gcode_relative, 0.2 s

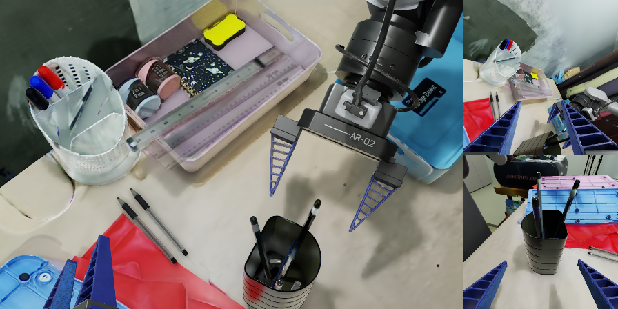R 265 -152 122, -13 92 -37, 99 14 0, 103. L 398 66 263, 54 -82 -18, -45 -46 76, 61. Camera 211 104 724, 26 -38 -89, -83 -56 0

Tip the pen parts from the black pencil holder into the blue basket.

T1 G91 G1 X-0.2 Y0.1 Z0.9
T2 G91 G1 X0.0 Y0.0 Z0.0 A0.0 B0.0 C0.0 S60.4
